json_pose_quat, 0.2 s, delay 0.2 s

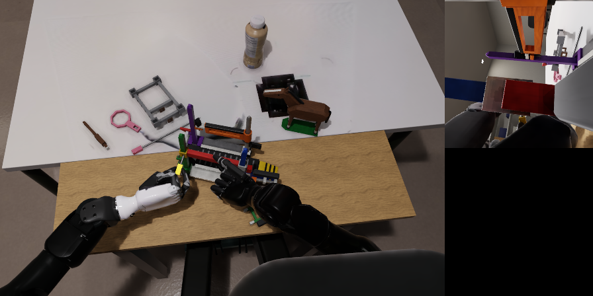R 466 57 116, 76 63 14, 14 5 -99, 22, tips -1 94 170, -1 138 178, -14 100 120, -32 100 120, -50 102 118. L 446 145 112, 89 -39 -23, -40 -92 3, 10, tips -1 106 161, -4 137 172, 7 102 116, 26 106 115, 44 111 111. Camera 117 64 872, 44 -3 -90, -8 -100 0
{"right": {"position": [0.466, 0.057, 0.116], "rotation": [0.675, -0.601, 0.263, -0.338], "gripper": 0.022, "thumb": [-0.001, 0.094, 0.170], "index": [-0.001, 0.138, 0.178], "middle": [-0.014, 0.100, 0.120], "ring": [-0.032, 0.100, 0.120], "little": [-0.050, 0.102, 0.118]}, "left": {"position": [0.446, 0.145, 0.112], "rotation": [0.135, 0.771, -0.151, 0.604], "gripper": 0.010, "thumb": [-0.001, 0.106, 0.161], "index": [-0.004, 0.137, 0.172], "middle": [0.007, 0.102, 0.116], "ring": [0.026, 0.106, 0.115], "little": [0.044, 0.111, 0.111]}}

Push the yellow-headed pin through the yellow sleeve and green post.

{"right": {"position": [0.465, 0.057, 0.116], "rotation": [0.676, -0.601, 0.262, -0.337], "gripper": 0.000, "index": [-0.001, 0.137, 0.178], "ring": [-0.032, 0.100, 0.119]}, "left": {"position": [0.446, 0.146, 0.110], "rotation": [0.133, 0.770, -0.147, 0.606], "gripper": 0.000, "thumb": [-0.001, 0.105, 0.161]}}
